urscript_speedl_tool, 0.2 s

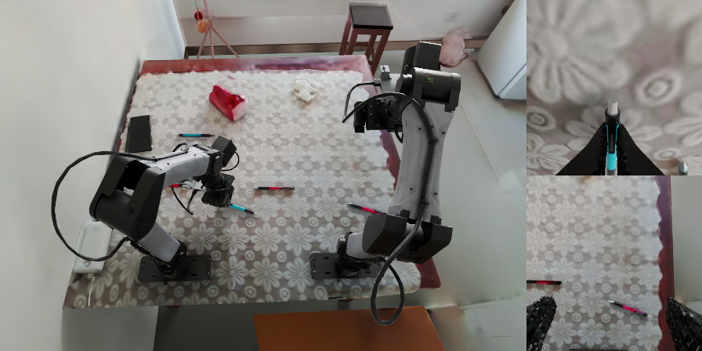R 269 572 467, -2 89 45, 100 2 1, 94. L -121 854 387, 16 99 -7, 34 1 94, 10. Camera 870, -1 87 49, 100 1 0

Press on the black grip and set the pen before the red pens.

speedl(in_tool([-0.050, -0.094, 0.031, 0.24, 0.03, -0.37]), a=5) # right
rq_move(0) # right
speedl(in_tool([-0.005, -0.001, -0.024, 0.00, 0.00, 0.00]), a=5) # left
rq_move(255) # left
